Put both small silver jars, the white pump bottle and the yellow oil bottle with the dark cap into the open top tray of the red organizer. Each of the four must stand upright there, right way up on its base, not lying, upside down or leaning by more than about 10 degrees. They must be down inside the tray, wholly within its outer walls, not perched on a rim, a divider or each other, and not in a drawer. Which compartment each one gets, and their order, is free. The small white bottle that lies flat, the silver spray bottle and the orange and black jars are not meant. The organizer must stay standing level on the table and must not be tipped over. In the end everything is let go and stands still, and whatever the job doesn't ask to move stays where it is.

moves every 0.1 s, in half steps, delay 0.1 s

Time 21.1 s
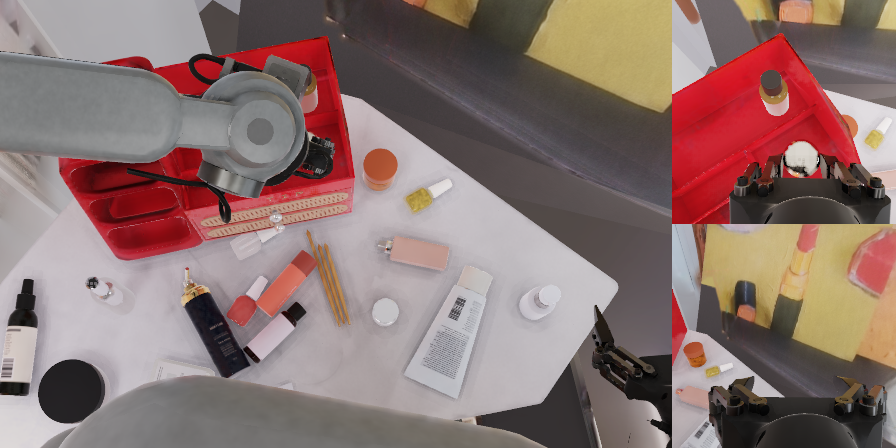C574 R580714293494557582600498509090e568649142 L486727341511594532594500466041e393625317

L502522500
L502510502500500500515
L502506498500500500515
L502502500500500500512
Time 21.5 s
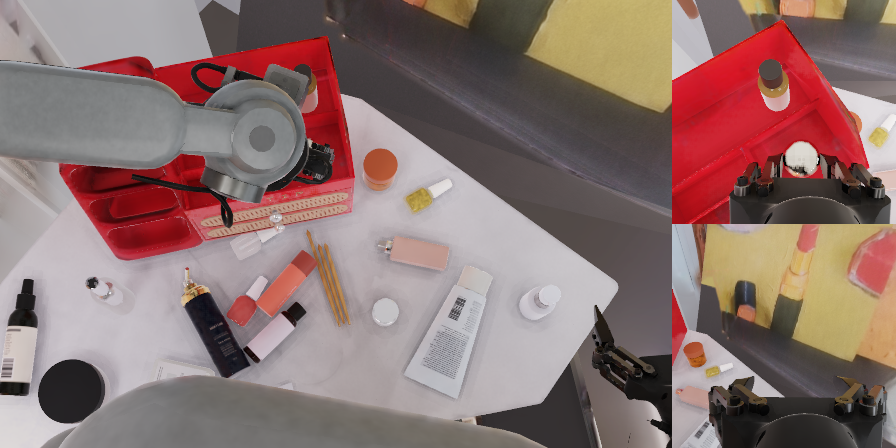C574 R580714293494557582600498509090e568649142 L486729342511594532594500467052e393628317

hold
L502504498
L502502498
hold
L499482494
L497464488
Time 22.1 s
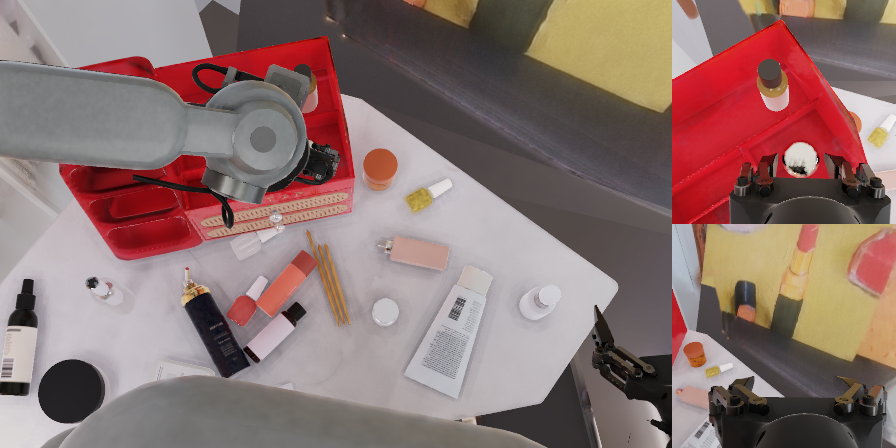C574 R580714293494557582600498509090e568649142 L486729341511594531594501467054e392627317

L494438483
L492426479
L499450486e481492490
L502480496e491506495
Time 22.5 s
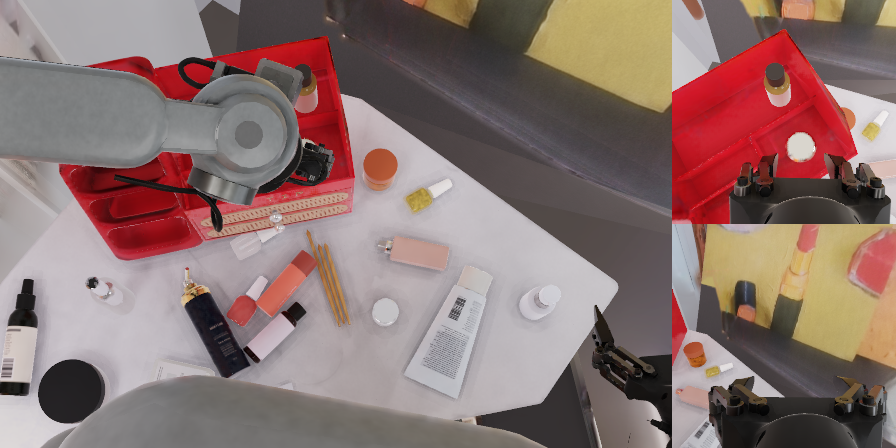C574 R580714293494557582600498509090e568649142 L485717338511594532594500466054e390624316

hold
hold
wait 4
L511502475502504500500
L525506447502506500500
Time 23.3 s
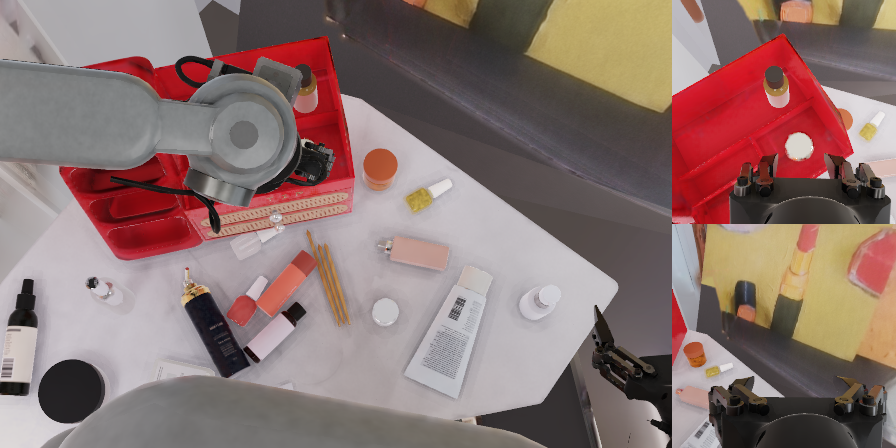C574 R580714293494557582600498509090e568649142 L485717337511594533594501466054e390624316

L525508447500508500500
L523512449500512500500
L524516443500516500500
L531522426500520500500
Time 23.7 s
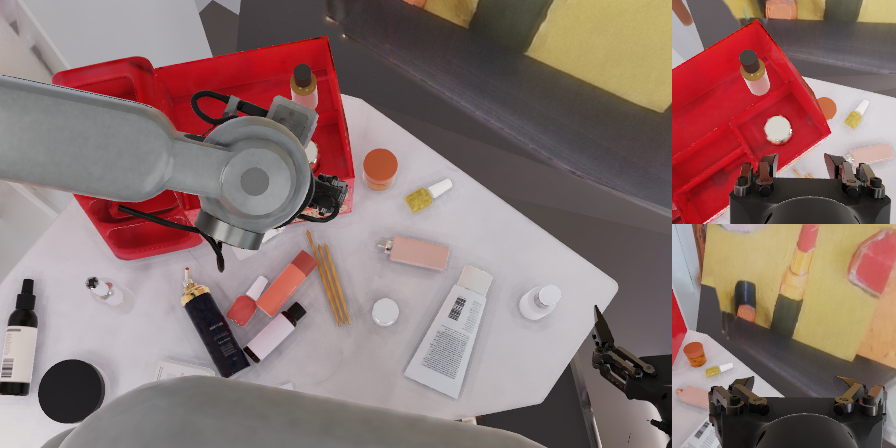C574 R580714293494557582600498509090e568649142 L490719326514594532591500459054e394626318

L519514454500512500500
L518524456498514500510
L521536454500520500510
L526546437498524500507e540514516
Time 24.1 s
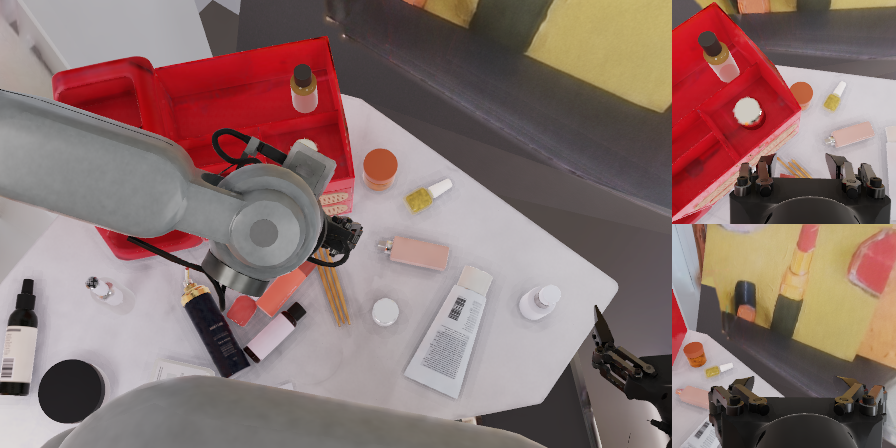C574 R580714293494557582600498509090e568649142 L496725315519593531585500447063e399628320

L516528458498514500500e531500511
L517532466500514500500
L524542461500520500500
L525556447498522502500
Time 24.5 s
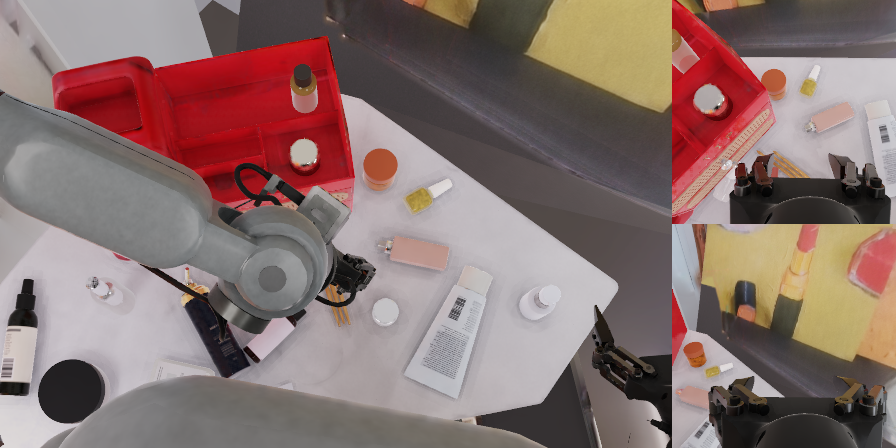C574 R580714293494557582600498509090e568649142 L500731308522593528578500438064e405631322

L515536468498514502500
L517538470498512502500
L525546469500514500500
L526554457498516500500
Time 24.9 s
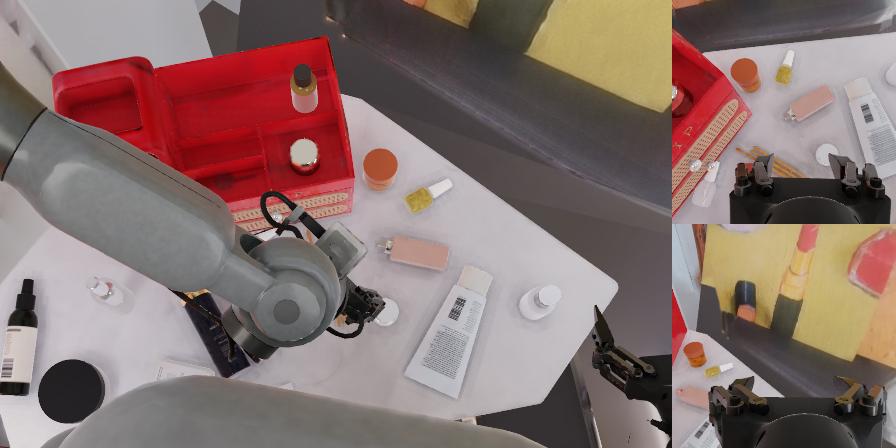C574 R580714293494557582600498509090e568649142 L504739301525593526571500430064e412636324

L515538472498510502500
L514534484e518536498
L515534492500504500500e512540495
L513534491
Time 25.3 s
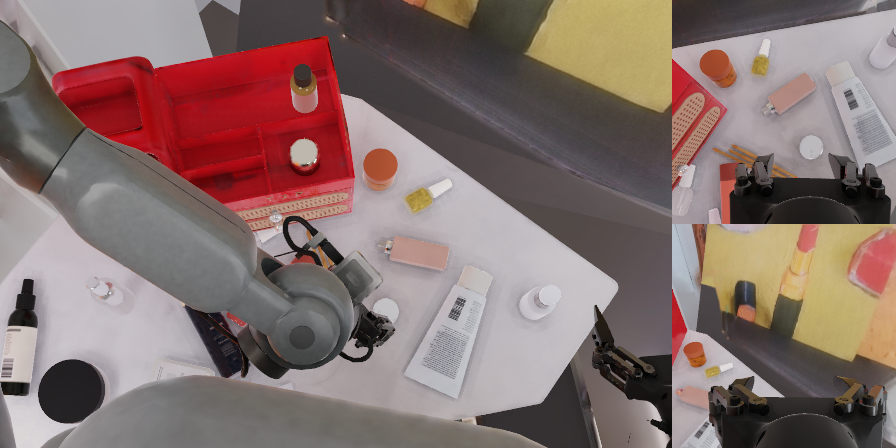C574 R580714293494557582600498509090e568649142 L507747297526594524567500426064e417643324

L511526493498504500500
L509522493
L506518495
L506516495
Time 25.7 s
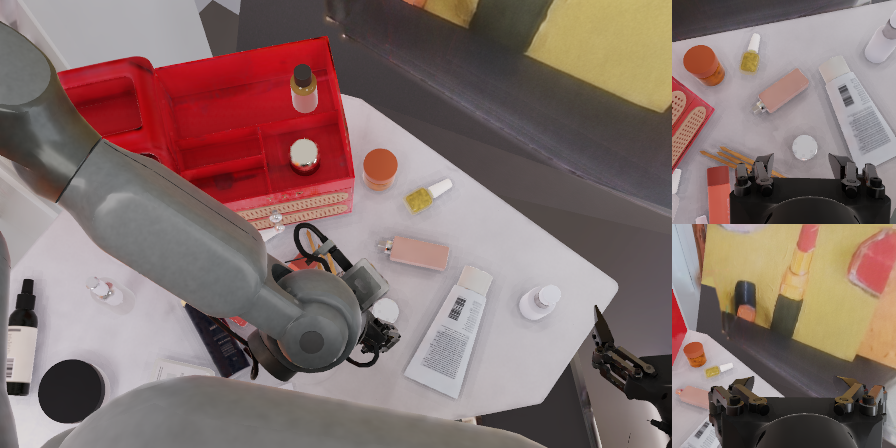C574 R580714293494557582600498509090e568649142 L509751296526594523566500425064e419647323

L506514495500502502500e501524494
L506514497e499524494
L506514495
L504510500500502500500
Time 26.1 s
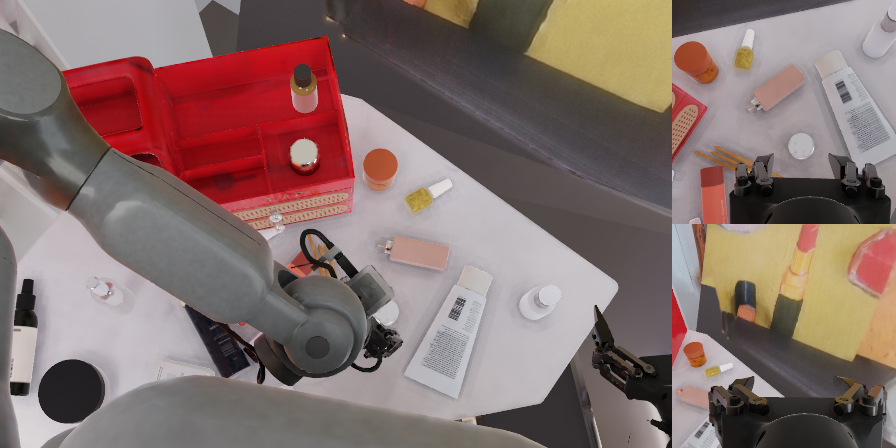C574 R580714293494557582600498509090e568649142 L510753295525594523566501424064e419650323

L504506498
L502504498
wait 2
L509530505
L515556511
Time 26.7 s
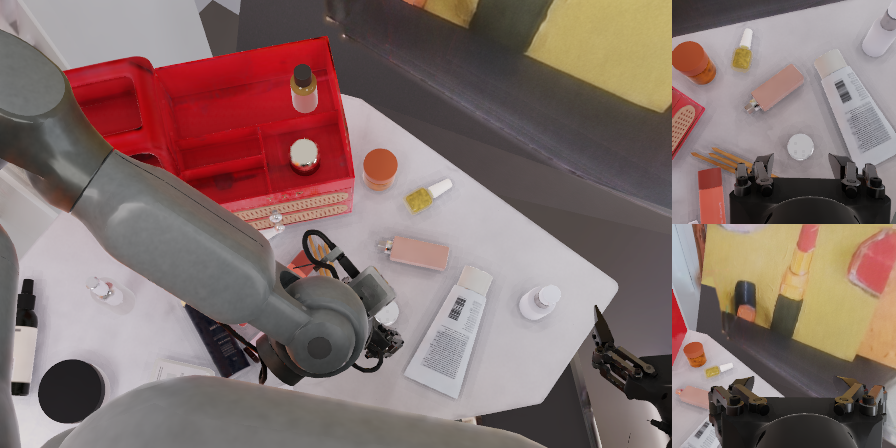C574 R580714293494557582600498509090e568649142 L511756295526594522564500423064e420652322

L509566513
L509562513e498552482
L507546509e492548481
L505532506
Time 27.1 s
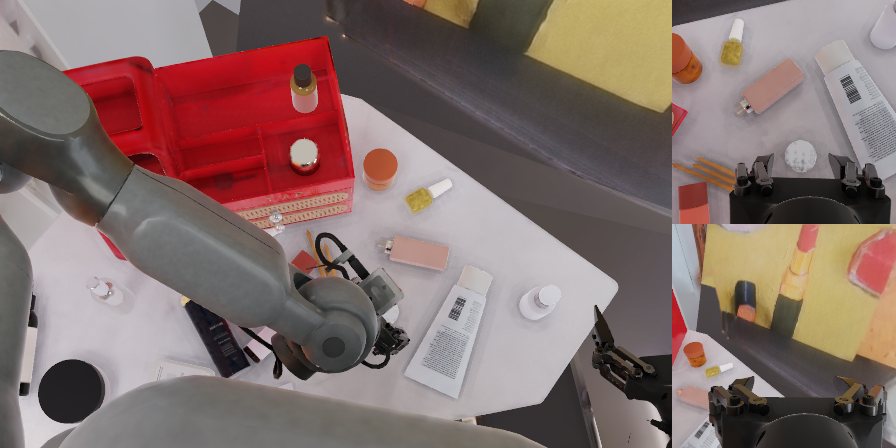C574 R580714293494557582600498509090e568649142 L513768297526594522564501423064e422659320

L505514506500498498460
L502504504500498500460
L500500500500500500469
L500500502500500500487
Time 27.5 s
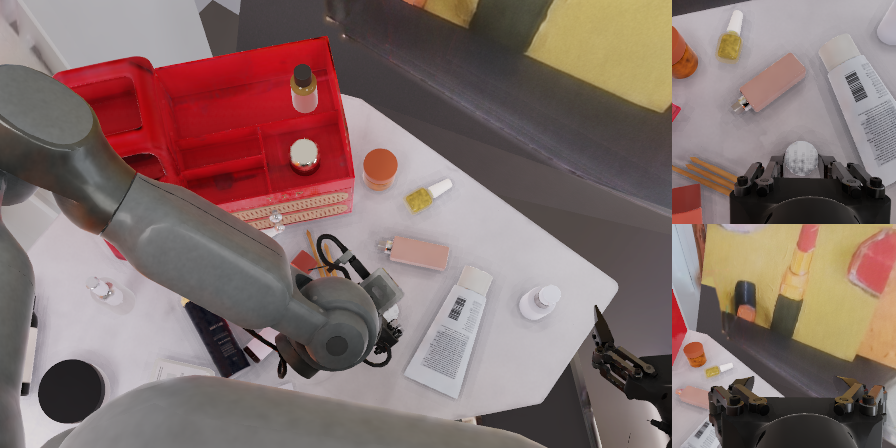C574 R580714293494557582600498509090e568649142 L514769298526594522565500424037e422662319

L500500500500500500487
L500500500500500500487
L500476500
L500454500
L504424504e474484503
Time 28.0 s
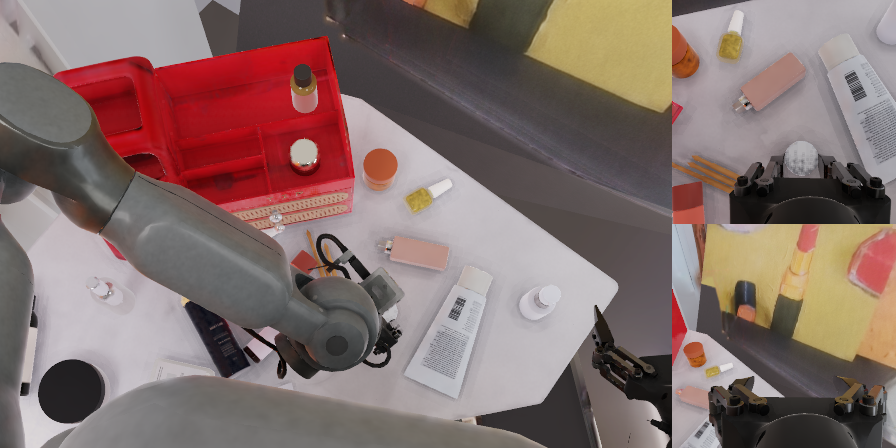C574 R580714293494557582600498509090e568649142 L513765298525594522565501424037e421660319

L502410502e470484501
L506440499
L506478497
L500500500
